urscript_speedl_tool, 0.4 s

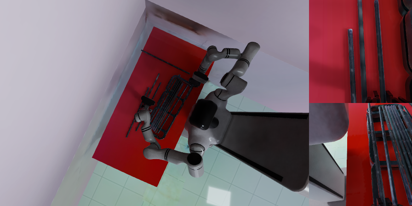R 279 1227 176, -19 85 -49, -87 9 48, 11. L -55 1307 21, 8 98 18, 88 2 -47, 20. Camera 1326, 0 100 4, 100 0 0

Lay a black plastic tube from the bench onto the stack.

speedl(in_tool([0.023, 0.037, 0.018, -0.10, 0.00, -0.05]), a=5) # right
rq_move(255) # right
speedl(in_tool([0.001, 0.001, 0.002, 0.00, -0.01, 0.00]), a=5) # left
rq_move(255) # left
